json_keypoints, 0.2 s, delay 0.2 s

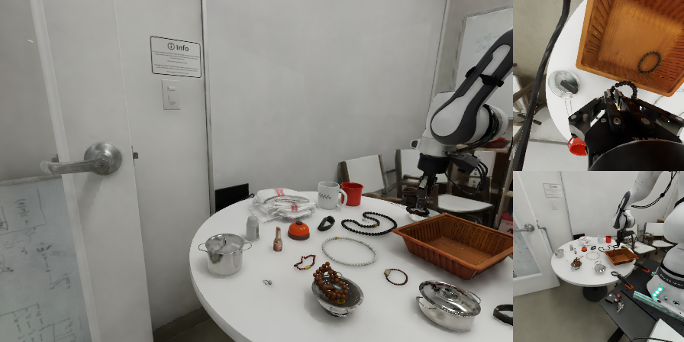R 509 -284 102, 8 -2 -100, 10 100 -1, 12. Camera 430 639 403, 61 -75 -25, -78 -63 1
{"arm": {"points": [499.6, -281.8, 221.1, 507.8, -300.1, 101.7, 510.9, -268.7, 101.3]}}

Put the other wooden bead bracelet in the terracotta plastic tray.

{"arm": {"points": [438.4, -219.4, 226.8, 447.1, -230.9, 107.3, 449.6, -211.1, 107.2]}}
